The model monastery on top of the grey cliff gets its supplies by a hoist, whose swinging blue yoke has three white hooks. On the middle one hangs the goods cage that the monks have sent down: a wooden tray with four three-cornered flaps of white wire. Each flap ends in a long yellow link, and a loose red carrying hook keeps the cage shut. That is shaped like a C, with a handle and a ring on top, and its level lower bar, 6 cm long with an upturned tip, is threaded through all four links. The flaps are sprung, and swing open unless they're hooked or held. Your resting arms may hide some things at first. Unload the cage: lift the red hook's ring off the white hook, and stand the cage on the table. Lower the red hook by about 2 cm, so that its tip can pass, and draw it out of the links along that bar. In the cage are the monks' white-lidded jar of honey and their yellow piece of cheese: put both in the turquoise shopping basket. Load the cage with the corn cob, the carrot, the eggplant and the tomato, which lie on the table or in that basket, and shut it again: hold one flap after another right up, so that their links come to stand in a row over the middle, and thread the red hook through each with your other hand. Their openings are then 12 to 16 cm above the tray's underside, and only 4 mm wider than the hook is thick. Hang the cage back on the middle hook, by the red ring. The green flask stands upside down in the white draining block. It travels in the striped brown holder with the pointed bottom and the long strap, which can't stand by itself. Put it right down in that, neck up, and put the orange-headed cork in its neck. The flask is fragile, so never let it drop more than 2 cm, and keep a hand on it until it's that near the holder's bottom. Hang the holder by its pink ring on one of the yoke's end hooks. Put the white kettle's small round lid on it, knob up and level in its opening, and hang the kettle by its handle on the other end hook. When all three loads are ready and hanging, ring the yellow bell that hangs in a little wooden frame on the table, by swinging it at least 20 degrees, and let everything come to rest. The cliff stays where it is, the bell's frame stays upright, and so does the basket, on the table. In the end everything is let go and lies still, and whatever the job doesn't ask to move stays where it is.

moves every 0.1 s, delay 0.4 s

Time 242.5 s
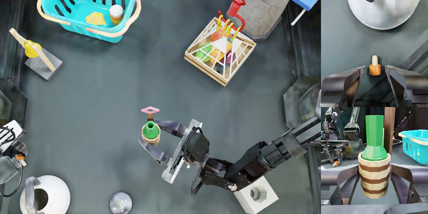C574 R492680288413505548451494413040 L405713277518596481572500569036

R500501502 L495506504501499502464
R500500502 L495506504501499502464
R499499502 L495506504502500502478
R499500502 L495506504502500502482
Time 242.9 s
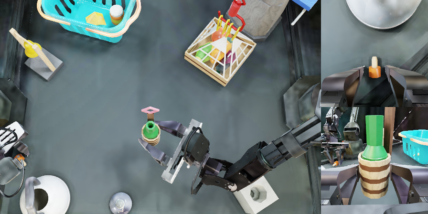C574 R492680288413505548451494413040 L405715277518596481572500569036

R499500503 L495506503501500502482
R499499502 L495505503501499502482
R500499502 L497503502501499501490
R499500502 L499500500500499500490
